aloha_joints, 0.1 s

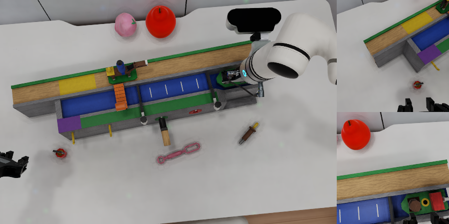R joints 76 79 -153 -72 83 61 60, 432 -145 139, 21 4 -98, -2 -100 -5, 31. L joints -5 -42 121 108 94 40 -175, 296 365 172, 32 -15 -94, -43 -90 0, 30. Camera 165 48 932, 25 -3 -97, -12 -99 0
[-0.091, -0.725, 2.109, 1.884, 1.643, 0.705, -3.061, 0.49, 1.320, 1.376, -2.678, -1.251, 1.441, 1.058, 1.048, 0.50]

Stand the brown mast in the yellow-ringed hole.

[-0.091, -0.725, 2.109, 1.884, 1.643, 0.705, -3.061, 0.48, 1.272, 1.350, -2.661, -1.259, 1.492, 1.074, 1.122, 0.49]
